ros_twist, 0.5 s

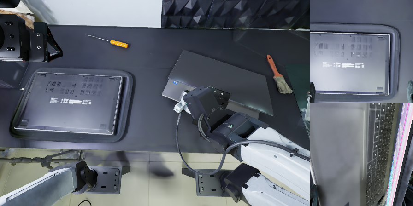R 256 -172 80, 67 -28 -69, 64 -24 73, 88. L 272 277 307, 45 0 -89, 0 -100 1, 98. Camera 57 15 558, 37 0 -93, 2 -100 0

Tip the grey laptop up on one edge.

right_twist: {linear: {x: -0.008, y: 0.003, z: -0.020}, angular: {x: 0.00, y: 0.00, z: 0.00}}
right_gripper: {position: 0.087}
left_twist: {linear: {x: 0.000, y: 0.000, z: 0.000}, angular: {x: 0.00, y: 0.00, z: 0.00}}
left_gripper: {position: 0.098}
